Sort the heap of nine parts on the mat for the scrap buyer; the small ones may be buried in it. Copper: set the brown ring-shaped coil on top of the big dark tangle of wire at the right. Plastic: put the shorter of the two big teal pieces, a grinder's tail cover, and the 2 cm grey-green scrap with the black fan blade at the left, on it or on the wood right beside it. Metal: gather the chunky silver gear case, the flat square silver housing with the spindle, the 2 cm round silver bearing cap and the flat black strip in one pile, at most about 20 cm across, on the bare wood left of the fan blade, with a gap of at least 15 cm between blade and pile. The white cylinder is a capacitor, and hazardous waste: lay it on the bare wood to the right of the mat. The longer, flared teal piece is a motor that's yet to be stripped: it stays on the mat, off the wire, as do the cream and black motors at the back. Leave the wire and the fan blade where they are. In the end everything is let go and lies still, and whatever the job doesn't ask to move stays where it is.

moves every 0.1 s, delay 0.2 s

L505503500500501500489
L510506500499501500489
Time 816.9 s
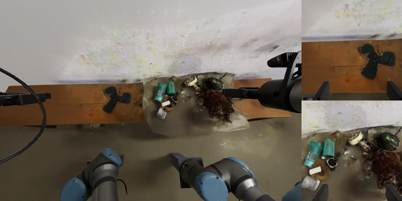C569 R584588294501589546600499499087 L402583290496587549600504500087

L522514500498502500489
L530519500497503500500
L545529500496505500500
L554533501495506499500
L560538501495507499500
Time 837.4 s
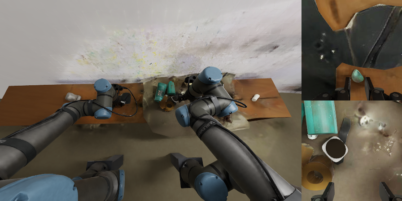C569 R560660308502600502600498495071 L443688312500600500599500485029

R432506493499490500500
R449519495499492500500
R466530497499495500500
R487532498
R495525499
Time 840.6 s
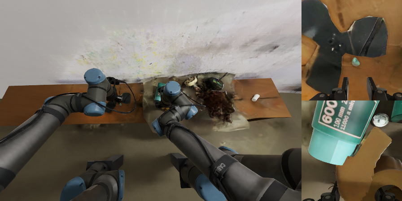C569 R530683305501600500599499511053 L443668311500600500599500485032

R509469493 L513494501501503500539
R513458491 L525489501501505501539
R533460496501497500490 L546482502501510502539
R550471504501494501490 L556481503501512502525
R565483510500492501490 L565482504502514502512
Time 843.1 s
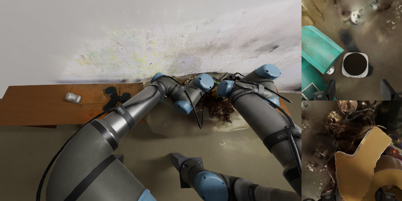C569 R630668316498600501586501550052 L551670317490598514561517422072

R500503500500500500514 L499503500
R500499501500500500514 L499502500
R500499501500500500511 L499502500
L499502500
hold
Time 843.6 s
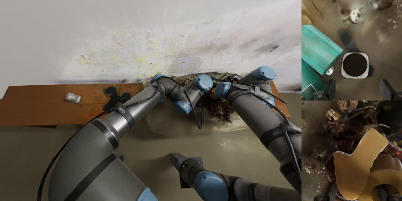C569 R630671316498600500586501550066 L551671317490598514560517422072

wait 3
R500492500 L497511502500502500500
R500483500 L494523504500503500500
R501470500 L494527505
R501464500 L496524504
R501456500501500500521 L498518503
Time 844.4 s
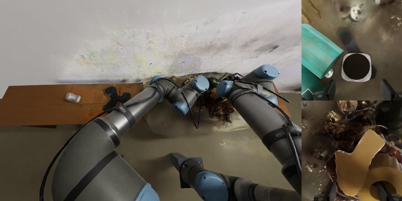C569 R630667316498600500586502550066 L549676318490598514559517421072

R501452499500500500521 L498517502
R501456500500500500520 L499509501500500500460
R501463500500500500508 L500504500500500500460
R501475500 L500500500500500500460
R500481499 L500500500500500500460
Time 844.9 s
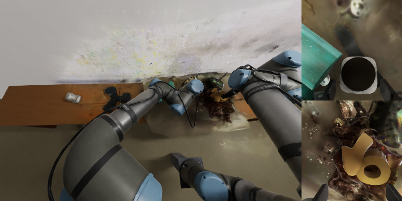C569 R630648316498600500586502550087 L548683320490598514558517421063

R500491499 L500500500500500500460
R500495499 L500500500500500500460
hold
hold
hold
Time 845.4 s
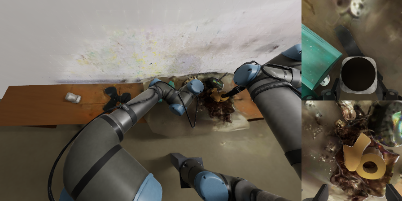C569 R630642316498600500586501550087 L548683320490598514558517421056

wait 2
L500492500
L500483500
L501470500
L501462501
L492451500
L483443500500499500490
L459459498499496500490
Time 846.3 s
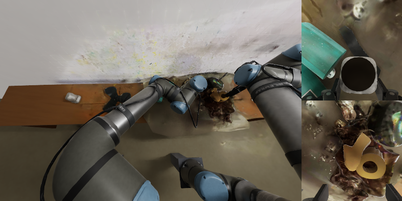C569 R630642316498600500586501550087 L548674319490599514558517421056

L442481497499494500490
L428498495499493501490
L430498496499494501490
L429500495498494501490
L430500496499494500490
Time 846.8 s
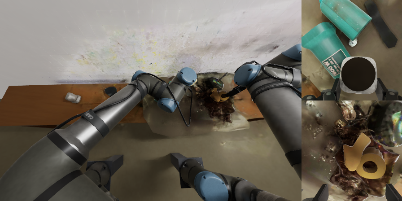C569 R630642316498600500586501550087 L529662318488599511563516424056

L429500495499493500490
L430500495499493500490
L429500495498493500490
L430501495499494500490
L430501496499494501490
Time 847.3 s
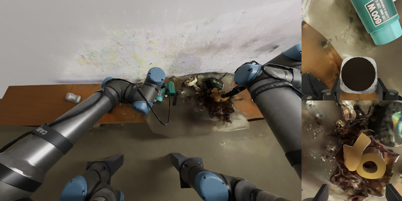C569 R630642316498600500586501550087 L493663316486599507571515431056

L430501495499494501490
L429501496498494501490
L428501495499493500490
L429501495499493501490
L429500495499493501490
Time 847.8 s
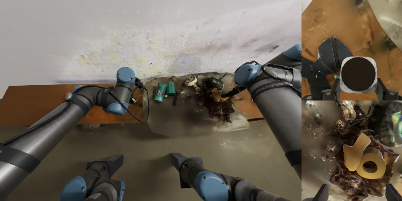C569 R630642316498600500586501550087 L461665314485599502577514438056

L429501495498494501490
L429501495499494501490
L429501495499494501490
L429501495499494501490
L428501495498494500490
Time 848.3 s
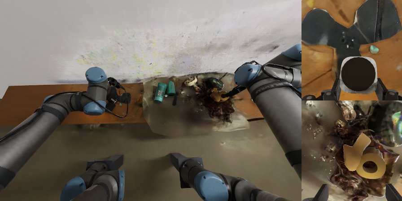C569 R630642316498600500586501550087 L429666311483599498583513446056

L428502495498493501490
L428501495499493501490
L429502496499493501490
L429501495499494501490
L429502495498494501490
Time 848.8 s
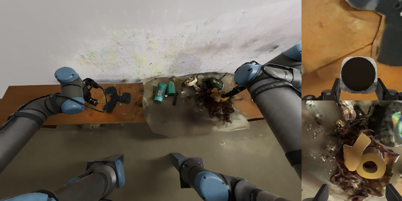C569 R630642316498600500586501550087 L396667309483598494588512455056

L428502495498494501490
L428502496498494501490
L433505496499494501490
L439508496499494501490
L461521497499496501490
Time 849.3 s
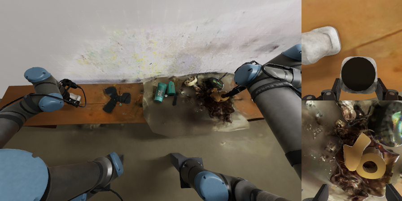C569 R630642316498600500586501550087 L364668307483598489592512463056

L480531499
L496531500
L498524499
L500517499
L500516499
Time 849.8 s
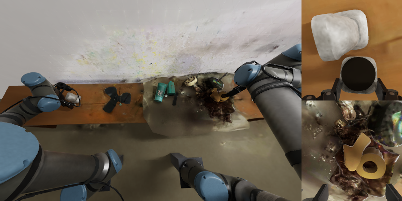C569 R630642316498600500586501550087 L351678306482598487594513467056

L500509500500500500514
L499503500500500500514
L500499500500500500514
L500499500500500500509
hold
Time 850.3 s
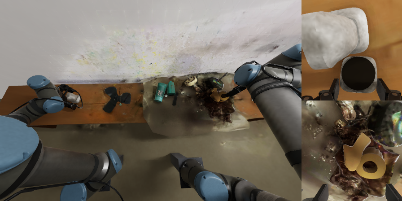C569 R630642316498600500586501550087 L351684306482598487594513467065

hold
L501488502
L503478504501499500500
L508460506502498501500
L513451508502498501500
L534453509502498501513
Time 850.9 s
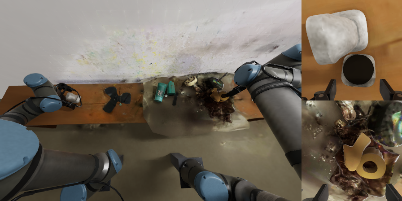C569 R630642316498600500586501550087 L352679307483598488594513468070

L551463510502498501513
L567474510502497501512
L568478510502497502500
L570482509502497501500
L570484509502498501500
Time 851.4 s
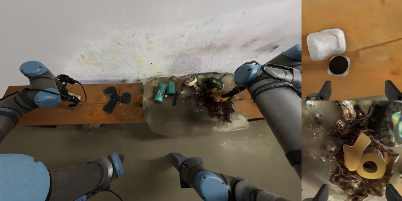C569 R630642316498600500586501550087 L371661311481598490595515472083

L571488509502497501500
L571490510502497502500
L571494509502497502500
L571496510502498501500
L571499510502498501500
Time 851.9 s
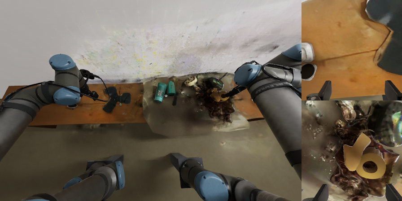C569 R630642316498600500586501550087 L404655315480598492596518477083

L572501510502497501500
L572502509501497501500
L572502509501497501500
L572502510501498501500
L572502510502498501500
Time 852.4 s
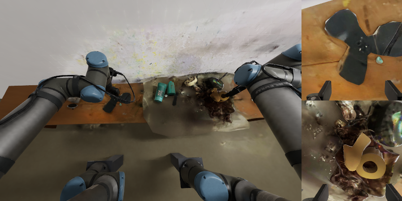C569 R630642316498600500586501550087 L436655319478597494596520482083

L572501510502497501500
L572502509502497501500
L572502509502497501500
L572502509502498501500
L572502509502497501500
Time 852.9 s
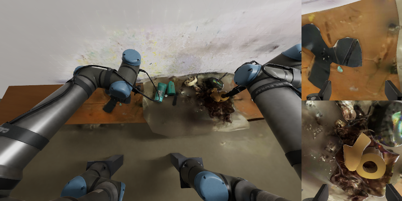C569 R630642316498600500586501550087 L469655323477597496597522487083

L572502509501497502500
L572502509501497502500
L572502510501498501500
L572503509502498501500
L572503509502497501500
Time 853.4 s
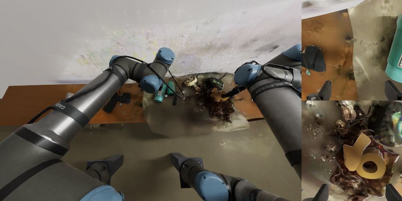C569 R630642316498600500586501550087 L502655327475597498597525492083

L572503509502497502500
L571502510502497501500
L571504509502498501500
L570505509502497501500
L550519506
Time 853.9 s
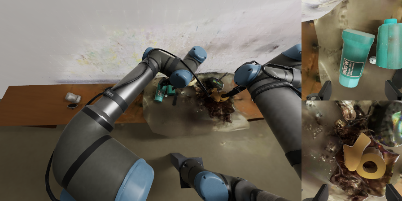C569 R630642316498600500586501550087 L531656331473596500596527496083

L530532504
L507534501
L501527500
L497514500
L498506500
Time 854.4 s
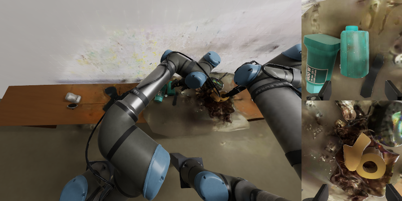C569 R630642316498600500586501550087 L552665334473596501596527499083

hold
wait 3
L497510501
L495519502500501501500
L492528502
L491530501
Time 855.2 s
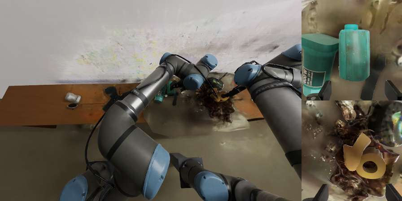C569 R630642316498600500586501550087 L550669334473596501596527499083

L492527500
L494522500
L496517500
L496515500
L496513500
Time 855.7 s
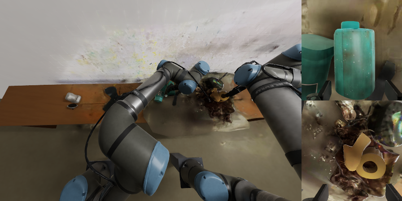C569 R630642316498600500586501550087 L547680334472596501596528498083

L496512500
L497508500499500500460
L499505500499500500460
L500503500500500500460
L500502500500500500460
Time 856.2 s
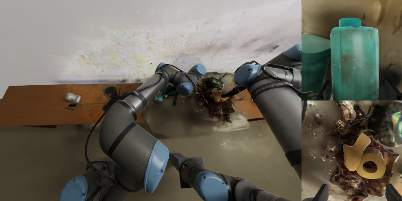C569 R630642316498600500586501550087 L546684334472596501596528498075

L500502500500500500460
L500502499500500500460
hold
hold
hold
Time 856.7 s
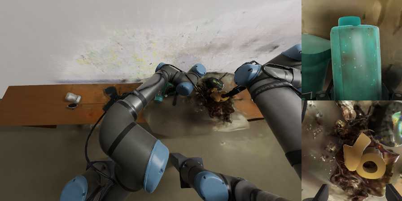C569 R630642316498600500586501550087 L546685334472596501596528498068

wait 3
L501493499
L502485499
L504471499
L507461500
L506446498
L505435497
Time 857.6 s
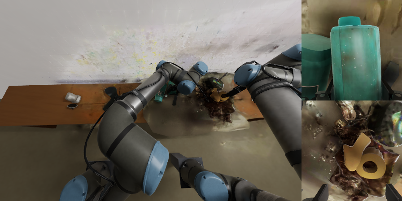C569 R630642316498600500586501550087 L547679334472596500596528498068

L479450487500502500490
L456473479500503500490
L434496472500504500490
L434500475501504499490
L432506474500504500490
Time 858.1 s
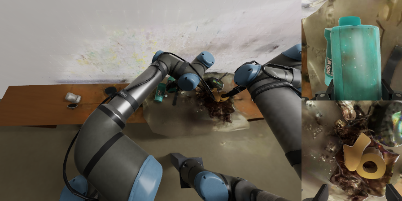C569 R630642316498600500586501550087 L538660328472596501596528496068

L433505474500504500490
L433506473500503500490
L433505473501503500490
L432506474501503500490
L432506474500504500490
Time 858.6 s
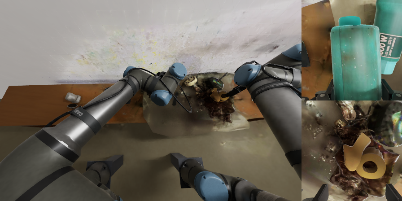C569 R630642316498600500586501550087 L507663316472596502596528490068

L432506474500504500490
L433506474500504500490
L433506474501504500490
L433506473500504500490
L432506473500503500490
